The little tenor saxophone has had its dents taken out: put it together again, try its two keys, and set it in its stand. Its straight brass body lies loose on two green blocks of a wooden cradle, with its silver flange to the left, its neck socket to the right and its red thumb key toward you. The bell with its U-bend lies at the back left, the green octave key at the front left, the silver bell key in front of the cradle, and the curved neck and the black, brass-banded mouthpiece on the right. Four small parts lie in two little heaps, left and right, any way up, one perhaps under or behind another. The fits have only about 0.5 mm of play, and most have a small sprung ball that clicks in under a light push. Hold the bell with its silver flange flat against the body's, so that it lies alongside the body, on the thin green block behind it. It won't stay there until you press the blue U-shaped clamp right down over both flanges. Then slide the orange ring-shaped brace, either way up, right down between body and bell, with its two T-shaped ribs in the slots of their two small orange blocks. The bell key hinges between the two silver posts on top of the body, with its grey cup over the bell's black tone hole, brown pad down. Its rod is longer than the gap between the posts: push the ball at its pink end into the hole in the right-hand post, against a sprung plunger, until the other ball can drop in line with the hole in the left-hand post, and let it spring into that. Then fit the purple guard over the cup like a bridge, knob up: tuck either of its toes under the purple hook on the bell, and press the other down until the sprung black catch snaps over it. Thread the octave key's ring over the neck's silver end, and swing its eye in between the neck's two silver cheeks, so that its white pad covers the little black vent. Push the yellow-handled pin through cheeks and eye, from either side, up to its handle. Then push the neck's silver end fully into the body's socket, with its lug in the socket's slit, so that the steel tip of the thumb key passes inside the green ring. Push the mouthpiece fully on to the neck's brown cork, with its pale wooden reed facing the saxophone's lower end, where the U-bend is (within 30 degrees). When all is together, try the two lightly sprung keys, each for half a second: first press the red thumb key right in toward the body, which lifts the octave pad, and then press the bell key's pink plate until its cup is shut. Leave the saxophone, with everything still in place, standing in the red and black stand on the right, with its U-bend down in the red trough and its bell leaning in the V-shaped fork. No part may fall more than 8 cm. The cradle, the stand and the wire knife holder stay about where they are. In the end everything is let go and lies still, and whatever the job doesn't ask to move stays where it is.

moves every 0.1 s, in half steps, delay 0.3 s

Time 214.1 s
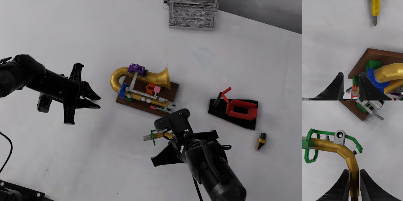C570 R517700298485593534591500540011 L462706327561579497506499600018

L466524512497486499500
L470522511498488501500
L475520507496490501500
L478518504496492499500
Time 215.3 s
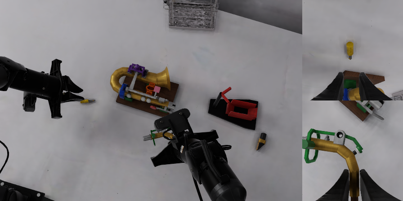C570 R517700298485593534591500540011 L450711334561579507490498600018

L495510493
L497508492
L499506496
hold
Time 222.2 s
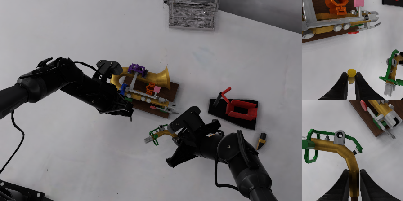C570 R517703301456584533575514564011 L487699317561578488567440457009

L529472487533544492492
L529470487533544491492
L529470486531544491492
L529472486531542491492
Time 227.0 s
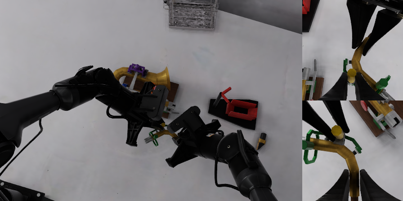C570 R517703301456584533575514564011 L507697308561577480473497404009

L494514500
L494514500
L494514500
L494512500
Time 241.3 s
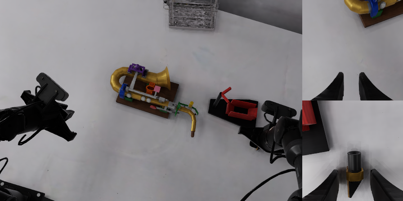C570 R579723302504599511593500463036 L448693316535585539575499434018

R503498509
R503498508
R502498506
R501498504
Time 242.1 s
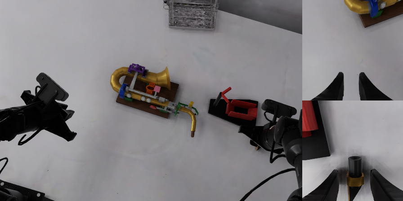C570 R579723304505599513593500464036 L448693316535585539575499434018

R500500500500500500464
R500500500500500500478
R500500500500500500482
R500500500500500500482
R500500500500500500482
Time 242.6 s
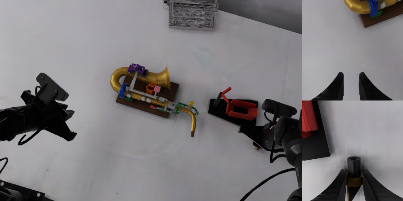C570 R579723304505599513593500464018 L448693316535585539575499434018

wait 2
R488476496
R478454493500498500490
R449456486501494502490
R425466480501492504490
R406484474499492504490
R429494474498494505490
R431494478501494504490
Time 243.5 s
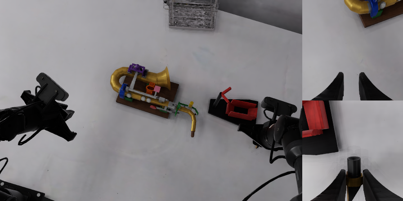C570 R576718304505599515594501466018 L448693316535585539575499434018

R427492479503494503490
R415492477503492503490
R435492483503494503490
R435492483503494503490
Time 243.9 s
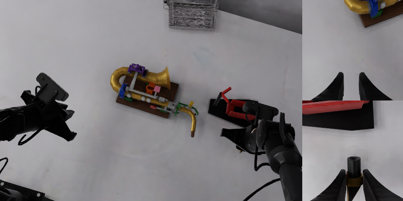C570 R564717301502599514596503471018 L448693316535585539575499434018

R428492481504494505490
R415492475504494505490
R436494480501494504490
R438494480501496504490
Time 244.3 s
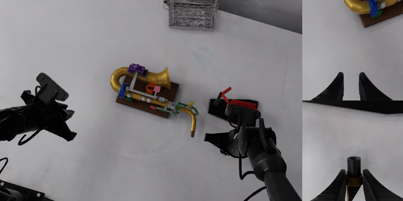C570 R553716299500599516597504475018 L448693316535585539575499434018

R440494481503496503490
R438492480503494503490
R442494480503494501490
R456494484
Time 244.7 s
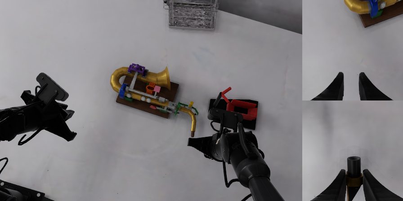C570 R542715297497598517598506480018 L448693316535585539575499434018

R467494490501498502490
R476494498
R479494501
R480494505502496499490
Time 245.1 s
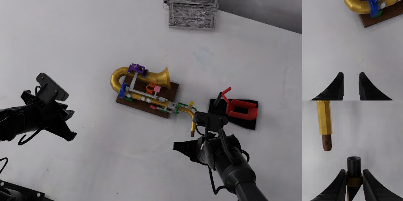C570 R533715295495598518598508482018 L448693316535585539575499434018

R480496505
R482498504
R482500502498498501490
R489500500
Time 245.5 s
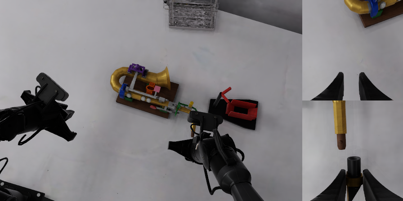C570 R530714296494598520598509483018 L448693316535585539575499434018

R494502496
R497502492
R497502491
R497502491
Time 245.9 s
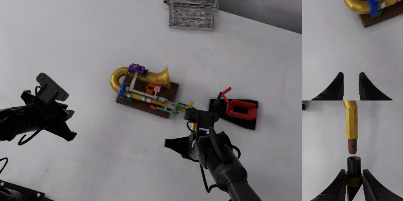C570 R528713297493598521598510484018 L448693316535585539575499434018

R497502491
R497502492
R501502496
hold
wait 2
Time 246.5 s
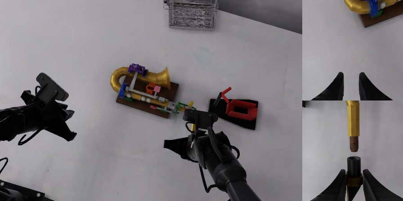C570 R527714297494598520598509485018 L448693316535585539575499434018

R502498506
R503494509
R504492511
R503496508
R504498505
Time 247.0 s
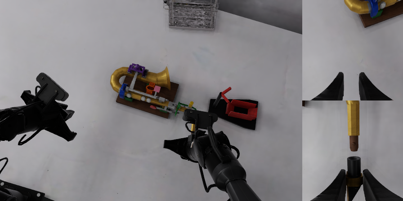C570 R527714297494598519598509485018 L448693316535585539575499434018

R506500506
R507500508
R507500508
R504500505
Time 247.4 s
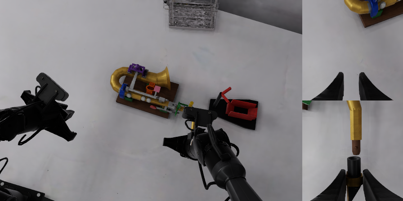C570 R527713298494598519598509485018 L448693316535585539575499434018

R503500503
hold
R505498507
R505496513
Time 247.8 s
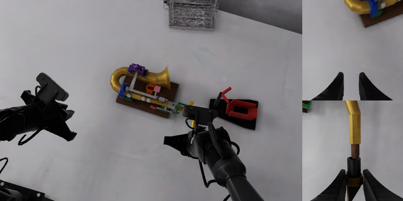C570 R527713299494598519598509485018 L448693316535585539575499434018

R503496516
R502496518
R502494523
R500492523
R499490528508500504490
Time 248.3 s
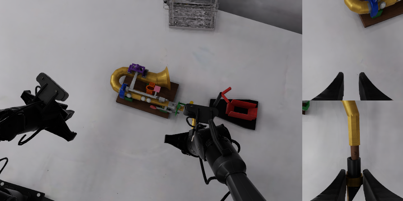C570 R528713299494598517598508484018 L448693316535585539575499434018

R499488534510500503490
R500486536511500502490
R501488532511500502490
R500494519509500501490
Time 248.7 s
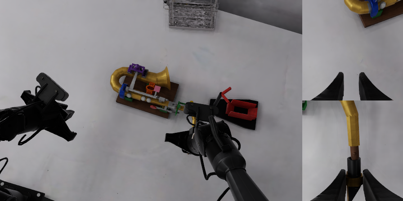C570 R528713300494599515598508484018 L448693316535585539575499434018

R500494517507500502490
R499494515507500502490
R499494515507500502490
R497494516507500502490
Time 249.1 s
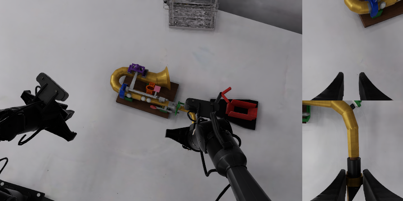C570 R529713302494598517598509484018 L448693316535585539575499434018

R498496511507500502490
R497496510
R497496510
R497496510
R497496510
R497498503503500501516
R497500499500500500516
R497500499500500500513
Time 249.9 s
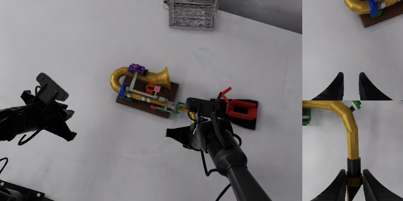C570 R529713303494598518598509484018 L448693316535585539575499434018

R503504484493500498500
R504506475489500498500
R504508475489500498500
R506482470489500498500
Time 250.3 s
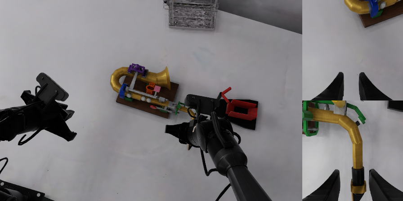C570 R528712306493597523598511485033 L448693316535585539575499434018

R511456464489500498500
R510460467489500498500
R510476473490500497500
R509496478490500497500
R507502478490502497500
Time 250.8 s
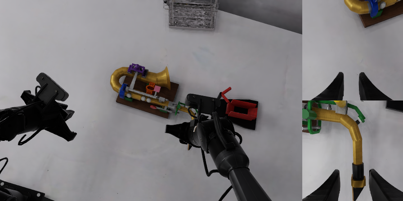C570 R528708305492597523598511485033 L448693316535585539575499434018

R507502478490502497500
R507502478490500497500
R507502483492500496500
R506502487
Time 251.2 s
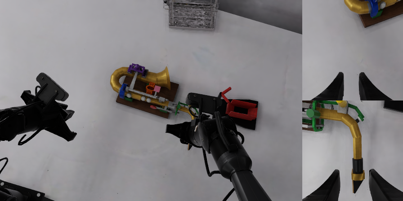C570 R528706305492597522598511485033 L448693316535585539575499434018

R504502494
hold
hold
hold
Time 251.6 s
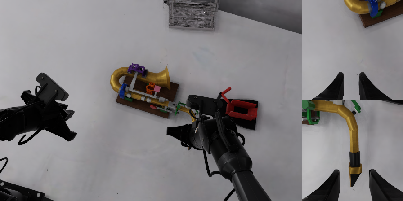C570 R529706302493598519598510484033 L448693316535585539575499434018

hold
R475488509508500497467
R450474522518500496467
R438466528523500494481
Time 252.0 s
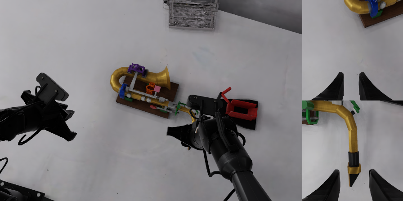C570 R529706302494598519598509484033 L448693316535585539575499434018

R425464541531500493500
R422466549536500494500
R435474544530500496500
R432492543530500494500
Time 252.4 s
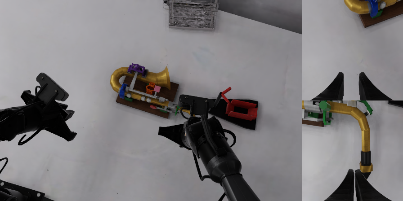C570 R523704304498597524599506484000 L448693316535585539575499434018

R434508540528500494500
R437516539526500495500
R442518533524498496500
R449518531520498497500
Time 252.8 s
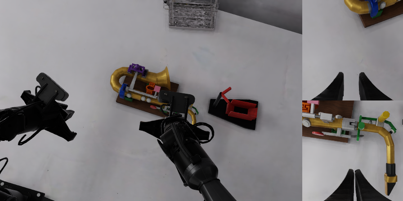C570 R513700309503592540599503485000 L448693316535585539575499434018

R457518524516498498500
R463516522513498500500
R468512518509498501500
R469512515509498501500
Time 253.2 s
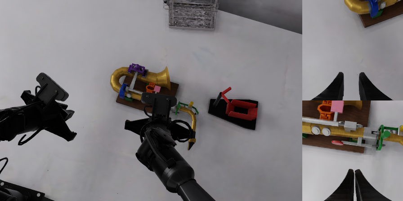C570 R506703313507586550599501485000 L448693316535585539575499434018

R471512514508498499500
R471512513506496500500
R471512513506496500500
R477510508504496501500
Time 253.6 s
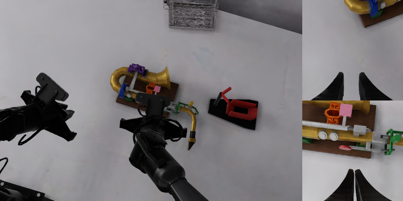C570 R503704315509584554599500484000 L448693316535585539575499434018

R481508507
R485506505
R487506505
R487506505
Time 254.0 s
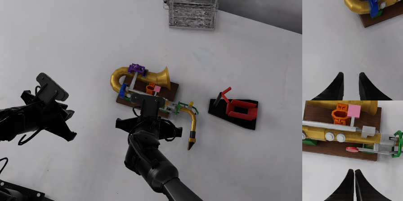C570 R501706317510582557599499484000 L448693316536585539575499434018

R487504505
R488504502
R492502501
R496502501
hold
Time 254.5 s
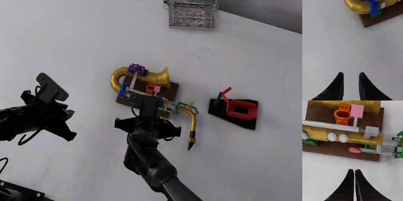C570 R500706317509582557599500485000 L448693316536585539575499434018

hold
hold
hold
R507512513
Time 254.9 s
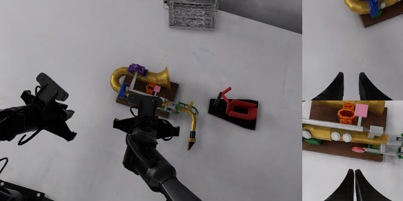C570 R499706317508582557599500486000 L448693316536585539575499434018

R512522523
R511522524
R515520524
R514516523
R512514521
R512510521
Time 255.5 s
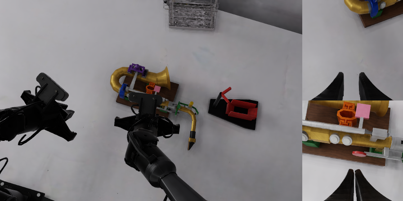C570 R500709320508582557599500487000 L448693316536585539575499434018

R511504519
R510500516500502500500
R510500516
R510500516
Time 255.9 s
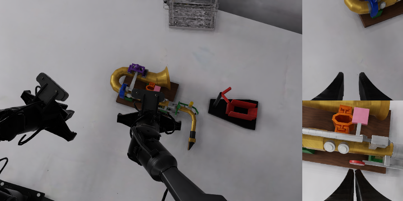C570 R501712323508582557599501486000 L448693316536585539575499434018

R509502514
R510500509
R511500507
R510500505
